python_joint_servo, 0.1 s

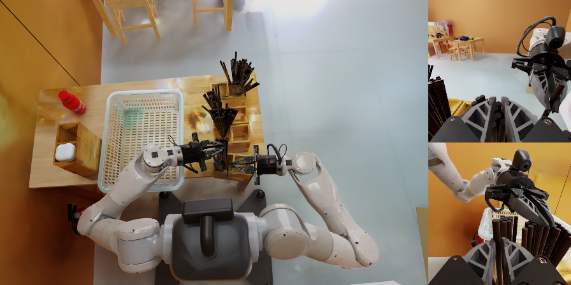R joints -129 -32 115 -131 47 0 61, 243 -101 273, 11 98 -18, 99 -9 12, 7. L joints 69 -42 -59 -131 -47 34 -30, 315 -61 296, 17 -95 -24, -98 -17 0, 8. Camera 6 -20 1210, 34 -2 -94, -9 -100 -1
right.servo_j([-2.243, -0.556, 2.016, -2.284, 0.828, 0.001, 1.073])
right.gripper.move(0.007)
left.servo_j([1.209, -0.742, -1.025, -2.289, -0.825, 0.594, -0.516])
left.gripper.move(0.008)

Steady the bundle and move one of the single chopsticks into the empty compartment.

right.servo_j([-2.240, -0.550, 2.061, -2.308, 0.862, 0.047, 1.079])
right.gripper.move(0.000)
left.servo_j([1.210, -0.738, -1.021, -2.287, -0.825, 0.603, -0.515])
left.gripper.move(0.007)
